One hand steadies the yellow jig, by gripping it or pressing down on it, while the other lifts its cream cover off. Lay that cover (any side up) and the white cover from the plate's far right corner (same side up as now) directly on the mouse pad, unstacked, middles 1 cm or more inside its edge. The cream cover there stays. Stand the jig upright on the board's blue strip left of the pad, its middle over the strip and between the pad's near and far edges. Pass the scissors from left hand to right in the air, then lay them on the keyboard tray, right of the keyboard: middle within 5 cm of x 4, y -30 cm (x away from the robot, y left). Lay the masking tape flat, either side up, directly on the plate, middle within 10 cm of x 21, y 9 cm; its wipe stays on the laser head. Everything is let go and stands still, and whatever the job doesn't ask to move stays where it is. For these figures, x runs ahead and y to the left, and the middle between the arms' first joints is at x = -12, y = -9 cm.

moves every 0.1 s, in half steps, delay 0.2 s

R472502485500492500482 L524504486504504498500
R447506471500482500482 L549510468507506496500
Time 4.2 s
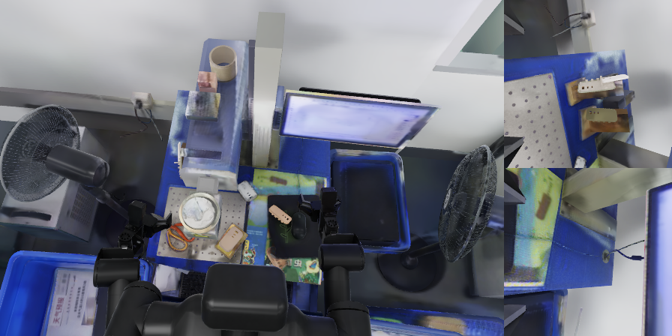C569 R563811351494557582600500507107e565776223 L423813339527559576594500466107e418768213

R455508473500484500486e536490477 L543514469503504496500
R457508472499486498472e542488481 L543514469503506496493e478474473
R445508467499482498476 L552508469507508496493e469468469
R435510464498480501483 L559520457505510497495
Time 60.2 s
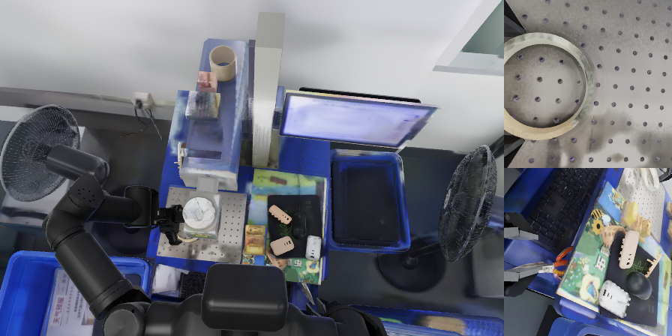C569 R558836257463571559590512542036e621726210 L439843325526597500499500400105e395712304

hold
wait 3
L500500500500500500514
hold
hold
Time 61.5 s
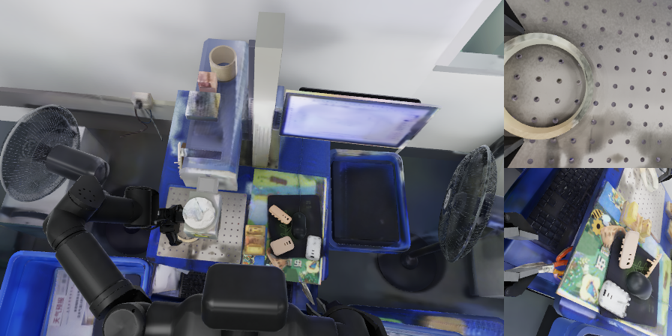C569 R558836257463571559590512542036e621726210 L439843325526597500499500400107e395711303

L461448498
L469438500
L470438499
L482464500
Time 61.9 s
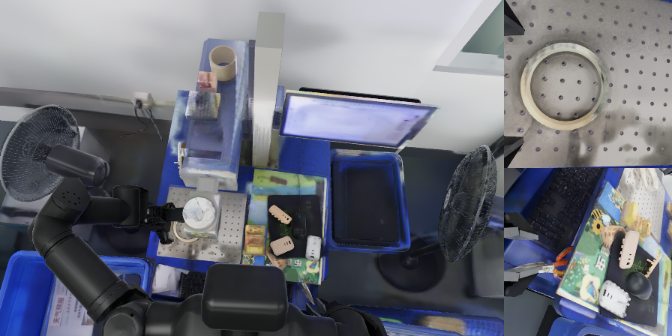C569 R558836257463571559590512542036e621726210 L433837325526597500499500400107e390707300

L494488501
L497500495
L497500495
L497500495
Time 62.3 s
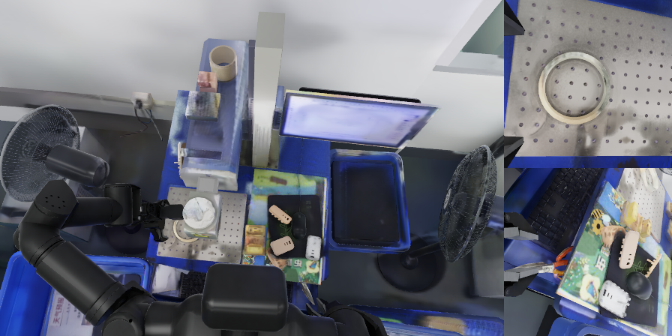C569 R558836257463571559590512542036e621726210 L429829326526597501499501400107e386701296

hold
hold
hold
hold
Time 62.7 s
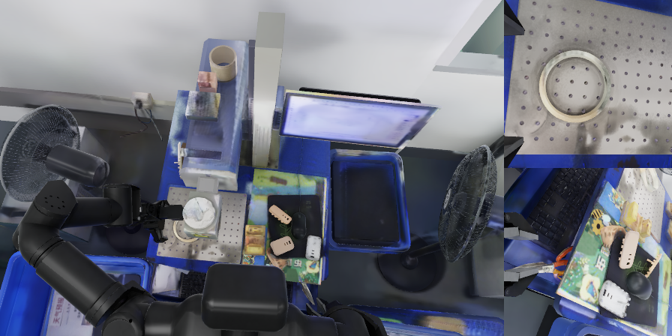C569 R558836257463571559590512542036e621726210 L429829325526597500499500400107e386701295

hold
hold
hold
hold
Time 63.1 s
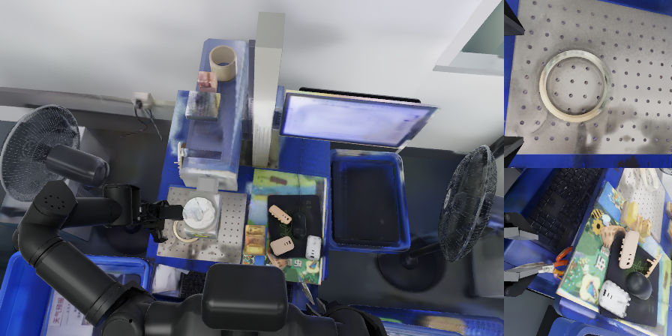C569 R558836257463571559590512542036e621726210 L429829325526597500499500400107e385701295

hold
hold
hold
hold
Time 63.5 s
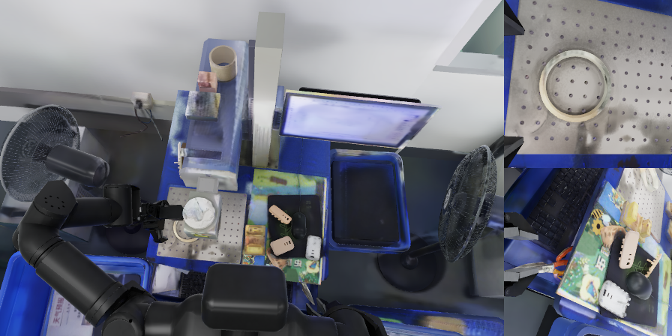C569 R558836257463571559590512542036e621726210 L429829325526597500499500400107e385701295

hold
hold
hold
hold
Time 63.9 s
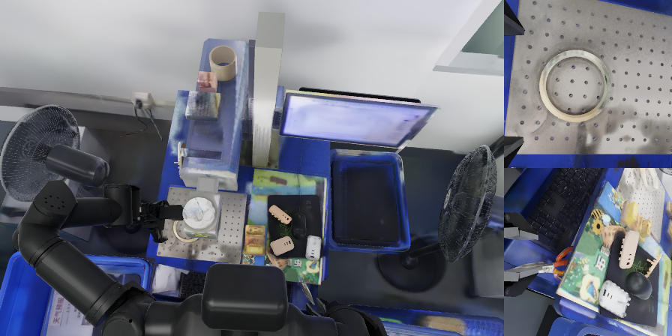C569 R558836257463571559590512542036e621726210 L429829325526597500499500400107e385701295

done
